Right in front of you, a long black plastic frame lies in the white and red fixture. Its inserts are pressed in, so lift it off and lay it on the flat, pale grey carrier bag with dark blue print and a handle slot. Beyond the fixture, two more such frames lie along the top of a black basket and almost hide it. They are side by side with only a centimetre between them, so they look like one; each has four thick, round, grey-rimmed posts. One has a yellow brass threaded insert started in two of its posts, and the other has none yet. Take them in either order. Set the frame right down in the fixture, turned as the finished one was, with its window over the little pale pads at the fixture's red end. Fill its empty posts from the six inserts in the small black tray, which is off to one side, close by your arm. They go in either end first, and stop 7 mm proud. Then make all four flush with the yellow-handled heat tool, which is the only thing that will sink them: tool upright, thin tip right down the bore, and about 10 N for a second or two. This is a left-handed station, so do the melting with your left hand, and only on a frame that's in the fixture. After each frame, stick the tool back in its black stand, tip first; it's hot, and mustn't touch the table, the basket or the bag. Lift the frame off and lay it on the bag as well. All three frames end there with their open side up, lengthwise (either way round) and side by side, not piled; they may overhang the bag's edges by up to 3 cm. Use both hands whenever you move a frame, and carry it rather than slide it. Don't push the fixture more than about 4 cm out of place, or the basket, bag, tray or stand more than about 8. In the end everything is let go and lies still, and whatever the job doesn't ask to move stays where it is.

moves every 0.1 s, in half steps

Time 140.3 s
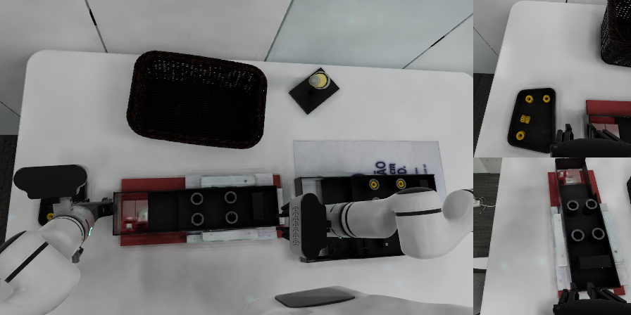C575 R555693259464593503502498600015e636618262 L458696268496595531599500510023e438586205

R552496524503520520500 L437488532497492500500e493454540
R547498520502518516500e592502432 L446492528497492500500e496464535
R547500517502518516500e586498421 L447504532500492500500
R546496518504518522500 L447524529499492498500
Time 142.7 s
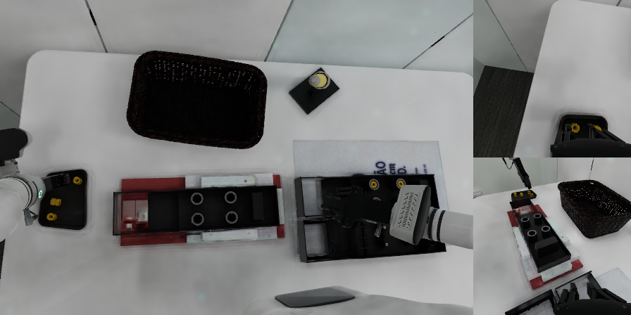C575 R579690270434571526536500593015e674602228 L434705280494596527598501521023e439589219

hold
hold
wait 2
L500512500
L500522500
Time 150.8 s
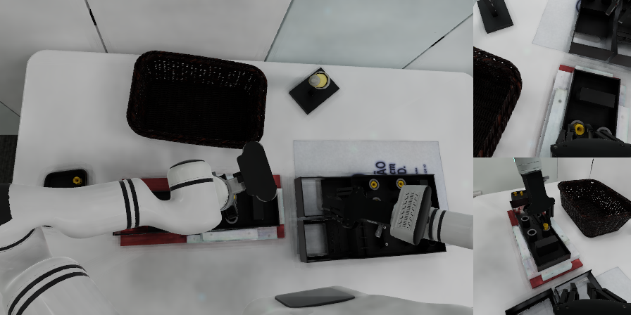C575 R579690270434571525536500593015e674602228 L529699271526596509531500405015e458603252

L500504500
hold
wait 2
L500500500500500500514
L500500500500500500507
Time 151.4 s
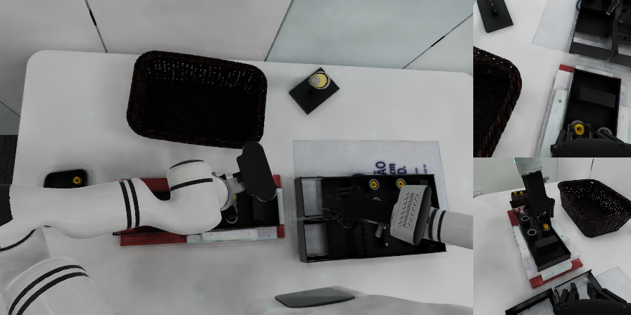C575 R579690270434571525536500593015e674602228 L529699271526596509531500405020e458604251

L500500500500500500505
hold
hold
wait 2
L496476498
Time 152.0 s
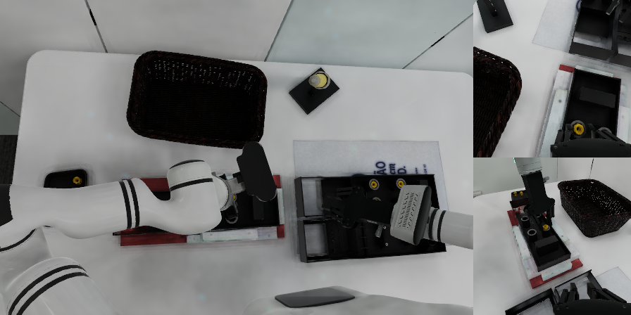C575 R579690270434571525536500593015e674602228 L529698271526596509531500405022e458603251

L492452496
L461464501500504507500
L431490501499508516500
L418500501499508518500
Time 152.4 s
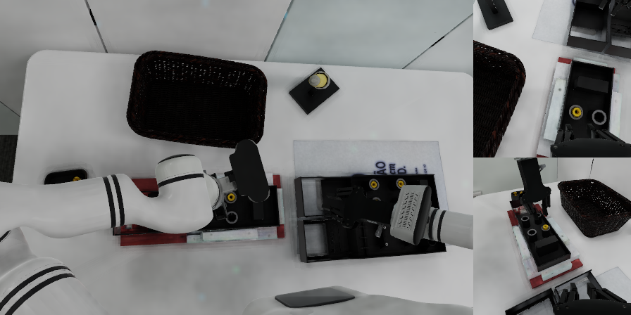C575 R579690270434571525536500593015e674602228 L521693270521598507526501404022e455596251

L447498502500504510500
L447498502498504511500
L436500498498508514500
L421500501499508518500
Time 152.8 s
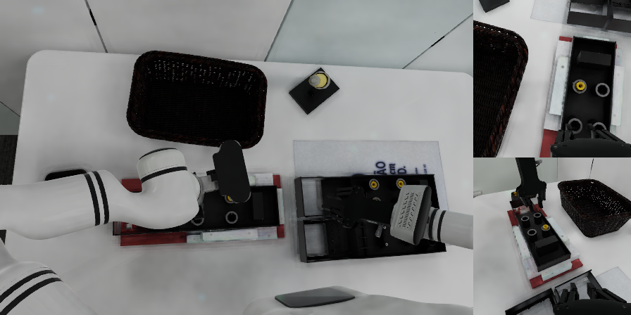C575 R579690270434571525536500593015e674602228 L509693270513599505521503402022e452591250

L446498500500504513500
L447498502500506513500
L434498499501510514500
L420498499500508517500
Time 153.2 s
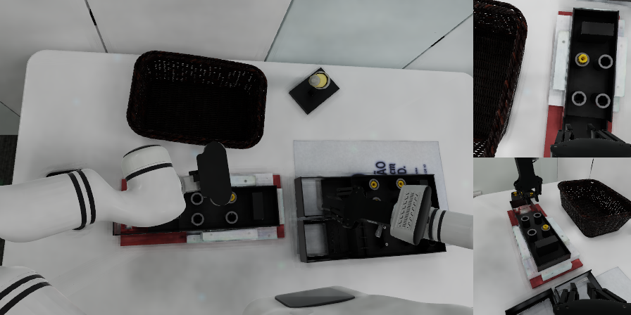C575 R579690270434571525536500593015e674602228 L497693270503600505515504401022e450587249

L447498499498504511500
L449500498498504511500
L436500498498508514500
L420498499499508518500
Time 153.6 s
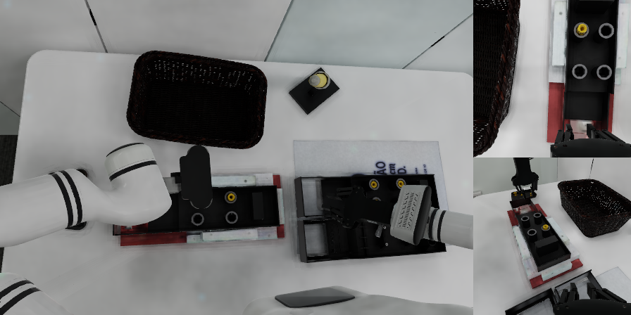C575 R579690270434571525536500593015e674602228 L485693270494600504509504400022e448584247

L446498500500504513500
L447500499500506513500
L434502499498508514500
L422504498499508516500
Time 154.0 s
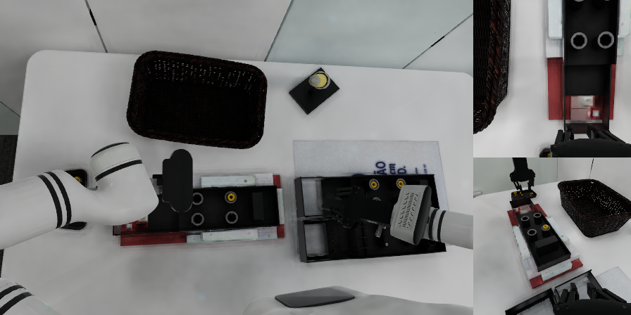C575 R579690270434571525536500593015e674602228 L472694269485599503503504400022e447582245

L450502500500504510500
L452506498500504510500
L438512501499508516500
L423516497499508518500
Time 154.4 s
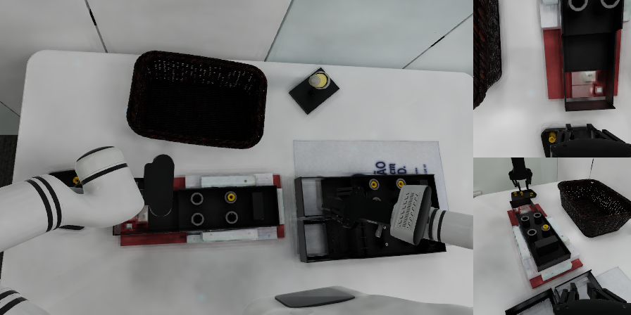C575 R579690270434571525536500593015e674602228 L460696269476597504498503400022e446582244

L457510499500506510500
L458516497499506508500
L446524500498508511500
L435528496498506514500
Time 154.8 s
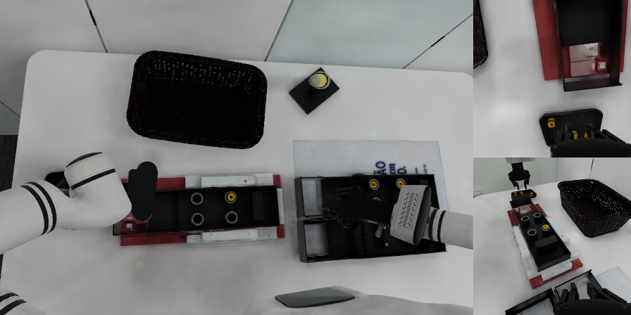C575 R579690270434571525536500593015e674602228 L449699269468595504493502400022e446584243

L460520500499506508500
L469518498500504507500
L470518500500504507500
L469516495500504507500
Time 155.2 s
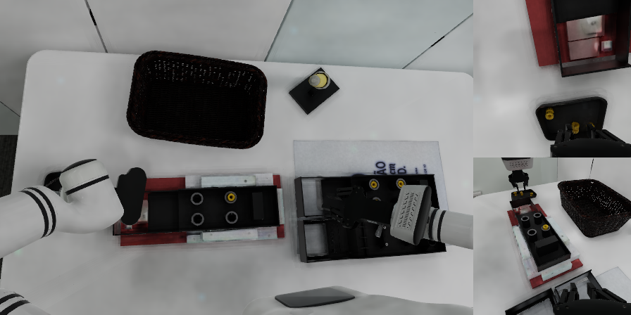C575 R579690270434571525536500593015e674602228 L442703269463593505489501401022e446587242

L476512501499504506500
L479510498
L486508501500502503500
L489508498
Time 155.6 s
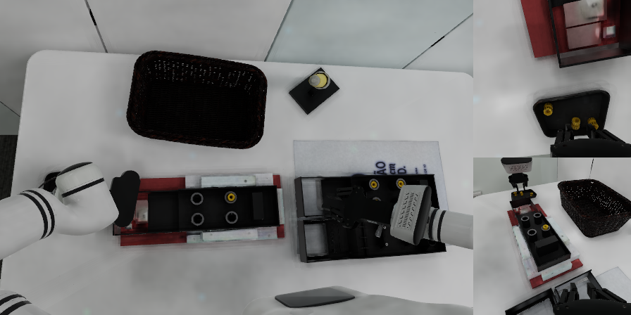C575 R579690270434571525536500593015e674602228 L438705269460592506487501401022e446588241

L490506500
L489504498500500503500
L490504497
L492506499500502503500
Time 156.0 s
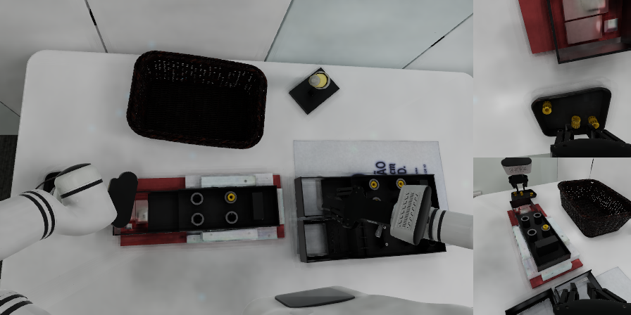C575 R579690270434571525536500593015e674602228 L436706269459591506486500401022e446589241

L490504500
L497502500
hold
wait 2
L499512498
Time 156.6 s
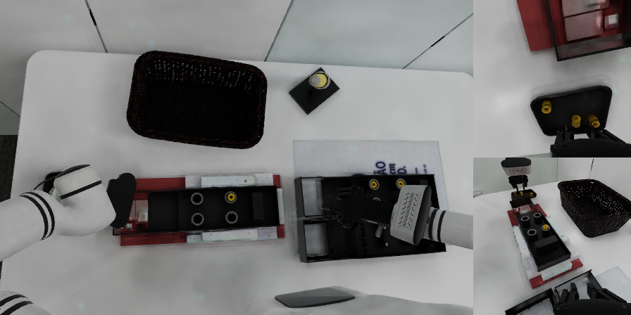C575 R579690270434571525536500593015e674602228 L435707269458591506486500401022e446590241

L498520497
L499522496
L502516499
L502514499
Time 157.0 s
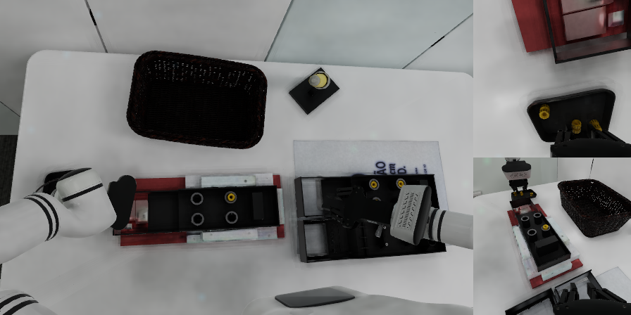C575 R579690270434571525536500593015e674602228 L435710268458591506486500401022e446592241

L503512500
L502512499
L501512502
L500508500
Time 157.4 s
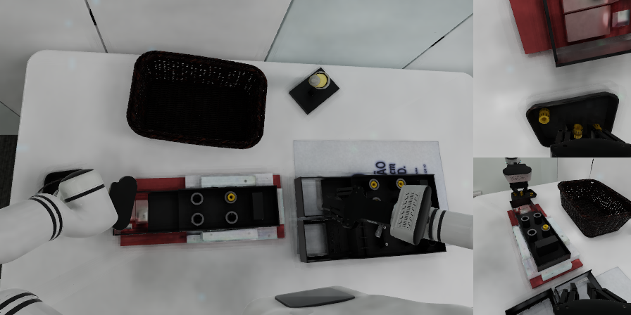C575 R579690270434571525536500593015e674602228 L435712268458591506486500401022e447594241

L500508500
L500508500
L500506500500498500487
L501502502500498500487
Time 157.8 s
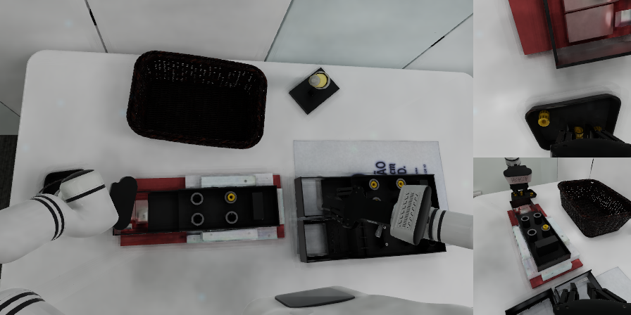C575 R579690270434571525536500593015e674602228 L435714268458591506486500401016e447595241

L501500502500500500491
L503500500500500500494
L503500500500500500494
L501500502500500500494
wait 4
L504472499500498497490
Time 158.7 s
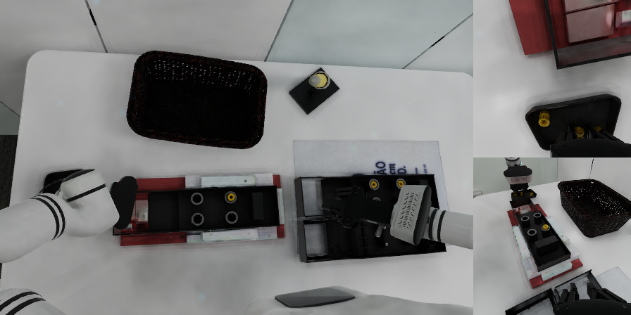C575 R579690270434571525536500593015e674602228 L435713268459591505486500401015e447594241

L509446498501498494490
L517438503506494485490
L529446499508490474490
L538452494509486468490
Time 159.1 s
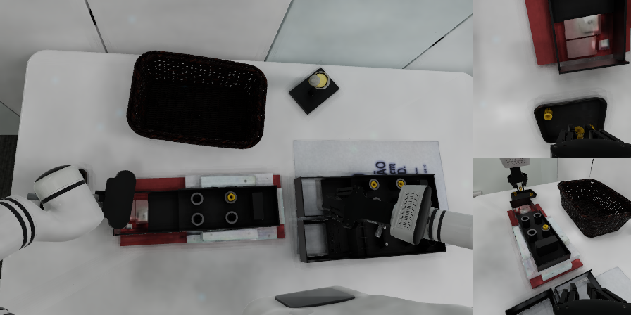C575 R579690270434571525536500593015e674602228 L442703268473596507491505401015e443582237

L538452494508484467490
L542454496508486467490
L542456496509486468490
L548464494508486467490
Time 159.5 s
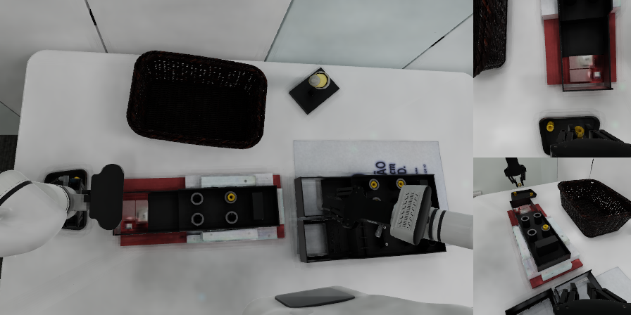C575 R579690270434571525536500593015e674602228 L453695267496599511501511401015e440571229

L552470494508484467490
L558478494508482467490
L563484491507484465490
L567492490507484465490
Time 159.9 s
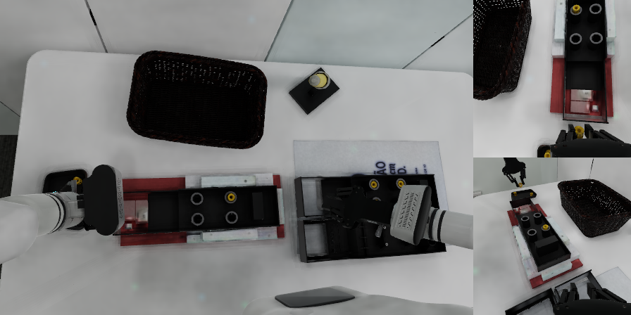C575 R579690270434571525536500593015e674602228 L467690267519596518513515402015e439568221

L564500490505482466490
L542504489502488479490
L543504488502488479490
L560502493507490472490
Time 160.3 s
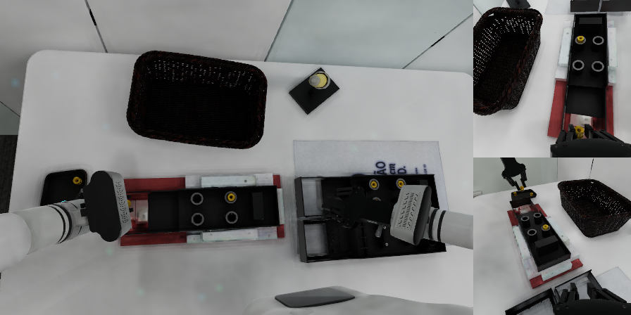C575 R579690270434571525536500593015e674602228 L478690266535591524523516404015e438573214

L543506488502490479490
L545506484501488477490
L562500496507490472490e506564441
L549504486502490479490e507552452
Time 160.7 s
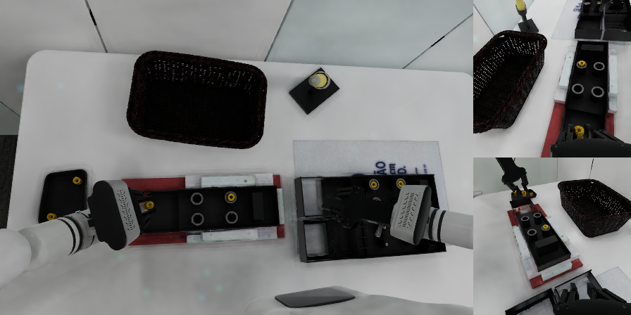C575 R579690270434571525536500593015e674602228 L488690265548583530532515406015e438583205

L550508483501490477490
L561502492506490471490
L548502492502492476490
L551502492502490476490
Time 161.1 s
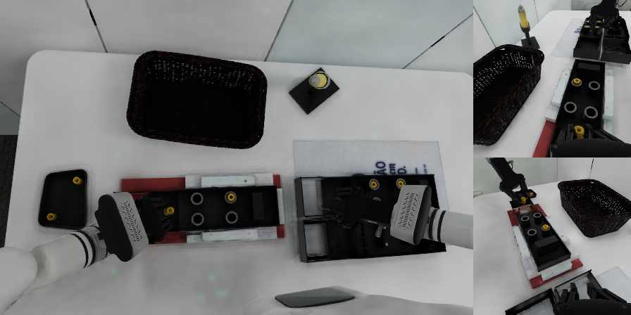C575 R579690270434571525536500593015e674602228 L498690264559573535539512409015e441594197

L562500496507488472490
L552502489503492478490
L548500494503490478490e537556460
L560500498506488471490e553572454
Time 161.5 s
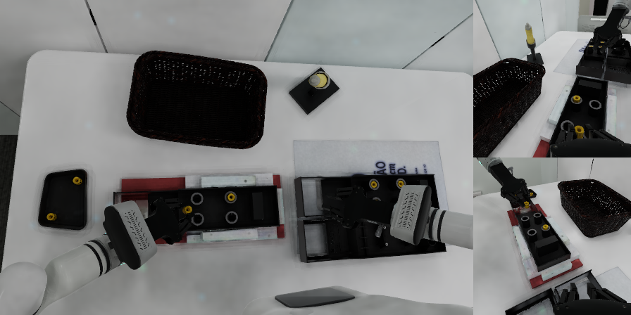C575 R579690270434571525536500593015e674602228 L509690263568561542547509412015e447604190

L553502488502492476490
L552498496503492478490
L552498499505490476490
L551498495503492478490
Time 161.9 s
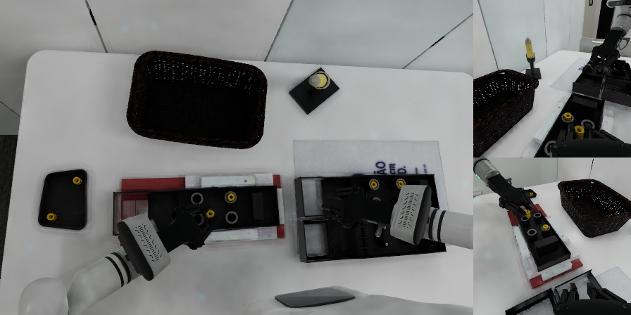C575 R579690270434571525536500593015e674602228 L519690262574548547552503415015e456614184

L539504496502496486490e540534483
L533510498501498494490e533528488
L532512496499498496490
L525508497
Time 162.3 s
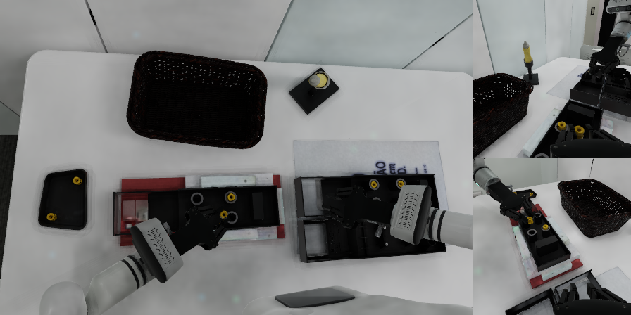C575 R579690270434571525536500593015e674602228 L526692262576544549554501416015e462619182

L518510494
L515508496502500499490
L513506498
L510506497
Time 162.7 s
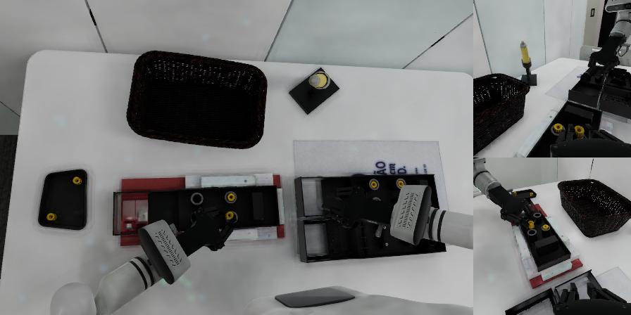C575 R579690270434571525536500593015e674602228 L529693262576543549554501416015e464621182

L509506496
L509506496499498498490
L509506496
L505504496
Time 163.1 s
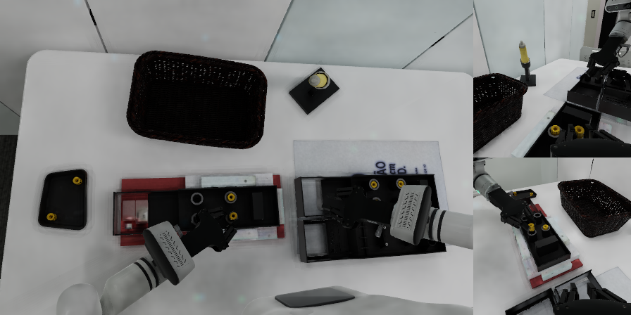C575 R579690270434571525536500593015e674602228 L531693261576542550555500416015e465622182

hold
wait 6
L500504500
L499508498
L499508498
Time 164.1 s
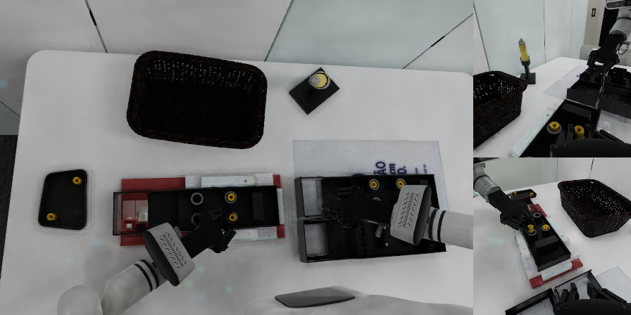C575 R579690270434571525536500593015e674602228 L530695261576543550555500416015e466622182

L498506501
L500506503
L501508504
L500506503
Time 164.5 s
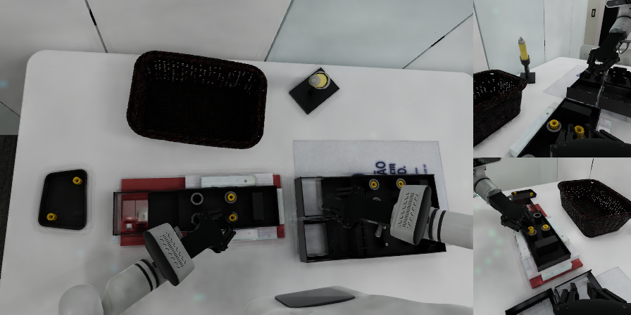C575 R579690270434571525536500593015e674602228 L531696261576542550555500416015e466623183

L498508501
L498512501
L498510501
L498504501
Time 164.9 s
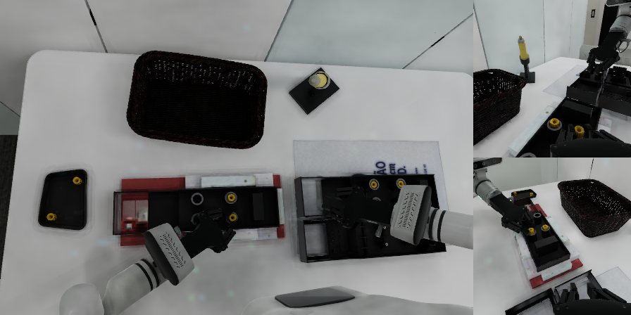C575 R579690270434571525536500593015e674602228 L531697261576542550555500416015e467624183

L498504501
L498504501
L497504502
L497504502
L498504501
L497504500
L497504500
L497504500500500503514
L497504500500500503507
L497504500500500500505
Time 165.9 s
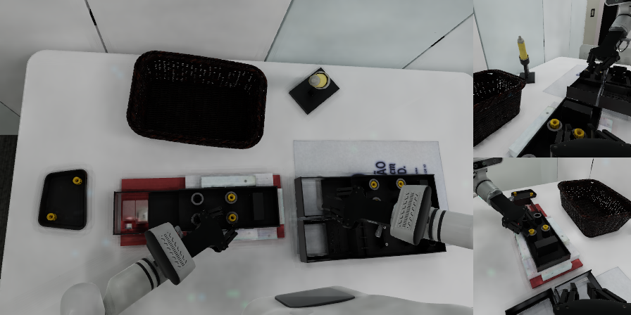C575 R579690270434571525536500593015e674602228 L531697261576542550554501416023e467624183

L497504500
L497504500
L496504498
L486480491
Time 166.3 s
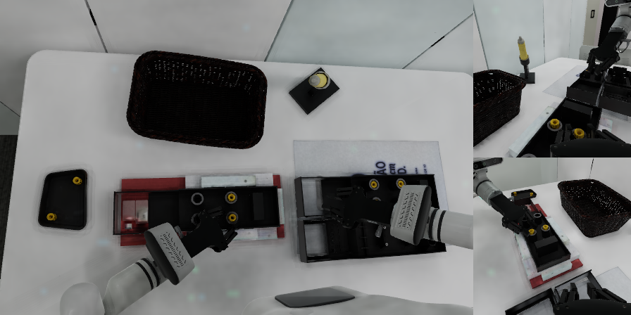C575 R579690270434571525536500593015e674602228 L531697261576542550554500416022e466623183

L474456485
L450466490490492507500
L429492495481486511500
L436502498482488513500e481464481
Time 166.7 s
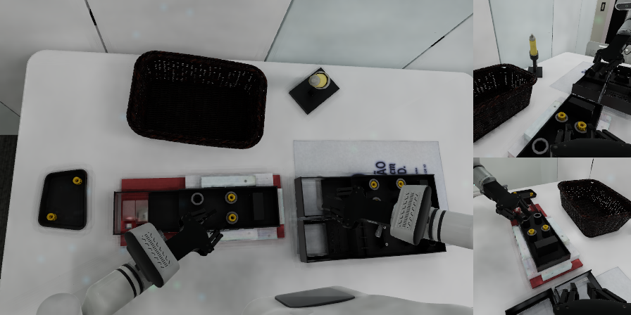C575 R579690270434571525536500593015e674602228 L520693260571549551560496420022e461615179

L437500499482488513500e484466485
L434500499482486513500
L438500501485488514500
L440500500484488512500
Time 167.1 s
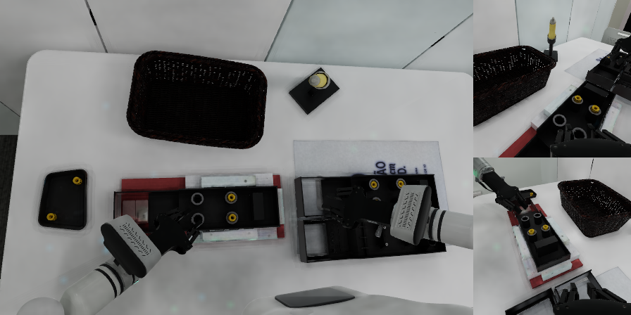C575 R579690270434571525536500593015e674602228 L508693260561561550568492428022e456608178

L434500499480486513500
L440500500484488512500
L440498500485490514500e474460512
L434498499480488513500e471456519
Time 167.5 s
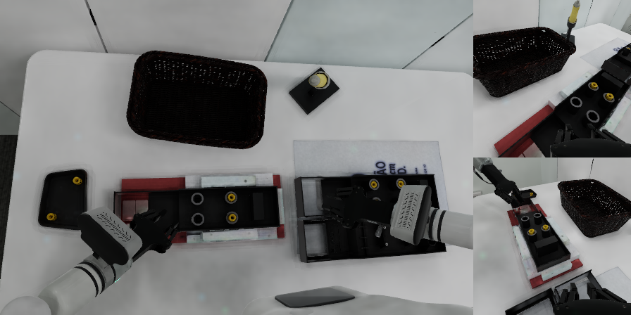C575 R579690270434571525536500593015e674602228 L495693260550573547577487437022e450599180

L442498503485492514500
L442498503485490514500
L436498500480486513500
L438496504485490514500
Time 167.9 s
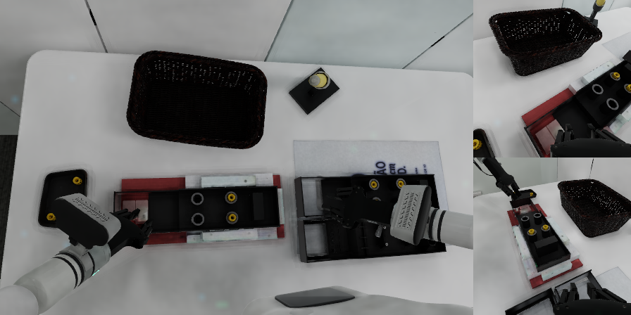C575 R579690270434571525536500593015e674602228 L482693260539582541584487447022e444589187

L440498502485492514500e481462534
L437500499480488513500
L443500500484492512500
L440502502484492512500
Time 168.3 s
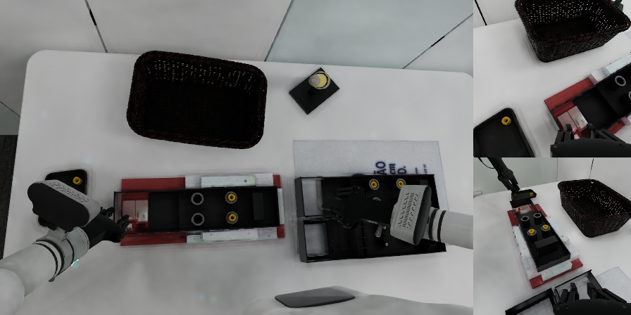C575 R579690270434571525536500593015e674602228 L470694260529590534589488456022e440582195

L434508499480486513500
L441506504482490513500
L442510503484490512500e494502529
L436516500480486513500e495512531
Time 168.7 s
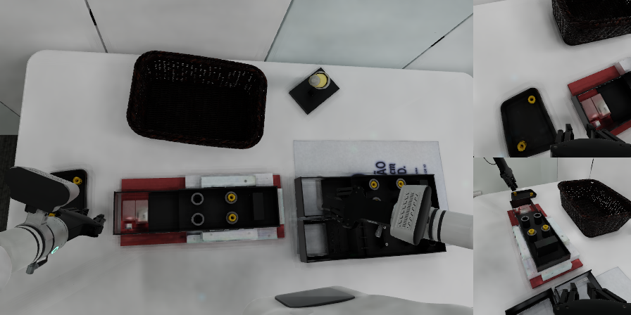C575 R579690270434571525536500593015e674602228 L456696260517596524594491468022e438580202

L446516500483488510500
L451518504483490510500
L447522499480488510500
L451520504484490509500
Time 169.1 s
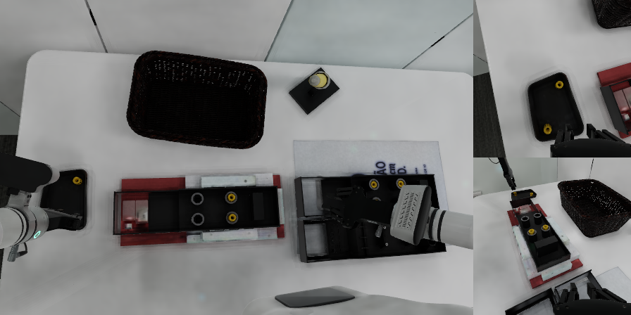C575 R579690270434571525536500593015e674602228 L444700261508599513597495477022e438583210

L475512503491494504500
L482512499491494504500
L477512499491494504500
L477512499491494504500
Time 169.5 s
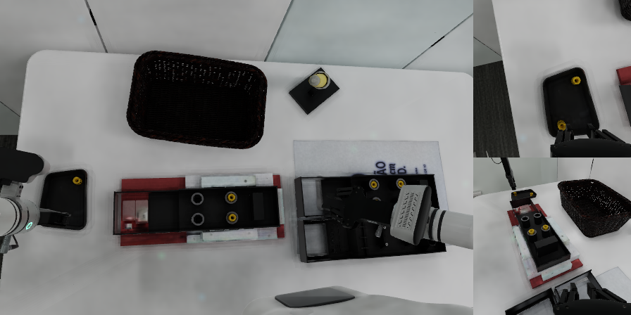C575 R579690270434571525536500593015e674602228 L438703261503600507598498482022e438586214

L484510499492494503500
L490508500494496502500
L490506500
L493504498496498501500
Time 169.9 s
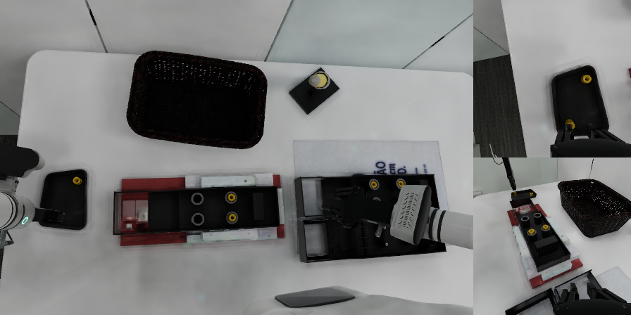C575 R579690270434571525536500593015e674602228 L435704261501600503599500485022e438588217

L495504496
L496504501496498501500
L494504499
L497504500496498501500
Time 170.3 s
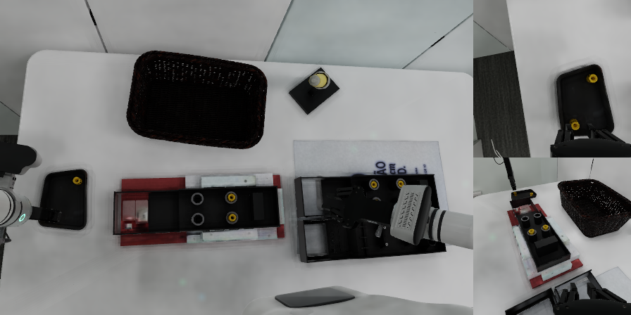C575 R579690270434571525536500593015e674602228 L433705261500600501599501486022e439589219

L500502497
L504500499
Le501508494
L502500496e501508494
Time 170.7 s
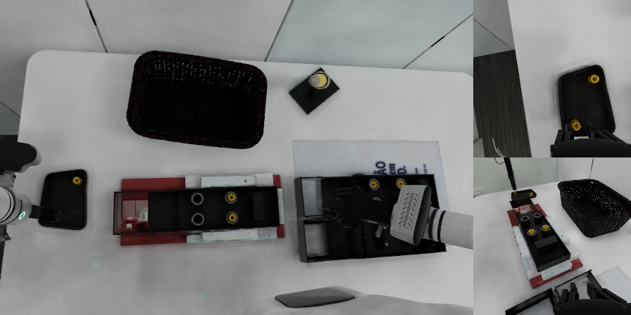C575 R579690270434571525536500593015e674602228 L433705261499600501599501486022e439590219

L504502495
L502502496
hold
hold
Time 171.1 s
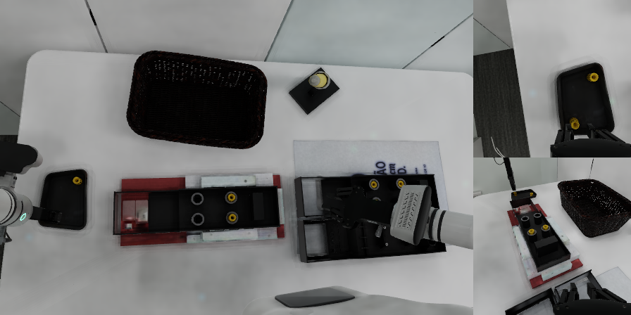C575 R579690270434571525536500593015e674602228 L433705261500600500599500487022e439590219

hold
hold
hold
L500512500
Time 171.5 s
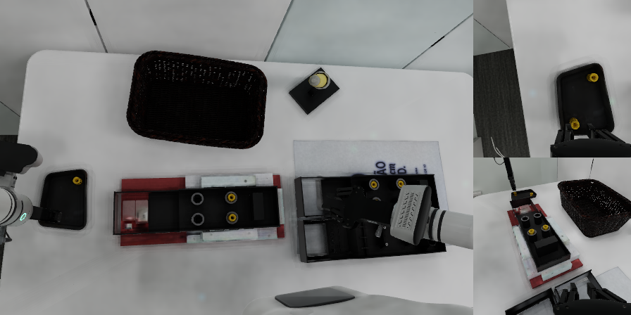C575 R579690270434571525536500593015e674602228 L433706261500600500599500487022e439590219

L502520499
L504522499
L503514500
L501512502
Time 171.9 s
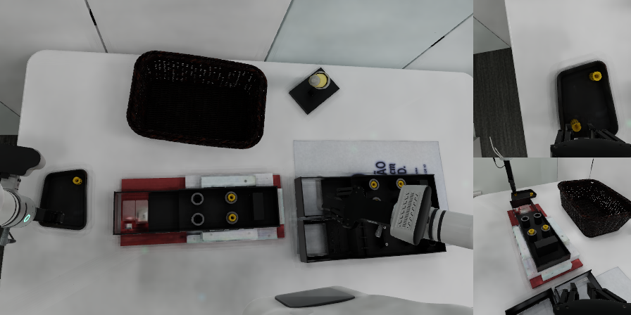C575 R579690270434571525536500593015e674602228 L433709260500600500599500487022e440593219

L500512503
L501512502
L501512502
L501508502
